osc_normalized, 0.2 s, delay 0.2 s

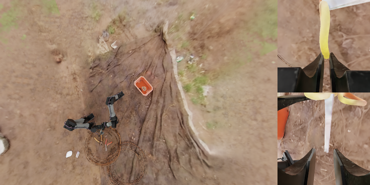R 273 -49 203, 52 78 -35, 21 -52 -83, 25. L 346 50 196, 19 -53 -82, -97 4 -25, 8. Camera 384 466 1497, -16 12 -98, 61 79 0

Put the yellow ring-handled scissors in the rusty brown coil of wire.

[0.017, 0.043, -0.042, -0.018, 0.016, 0.000, 0.40, 0.000, 0.000, 0.000, 0.000, 0.000, 0.000, 1.00]
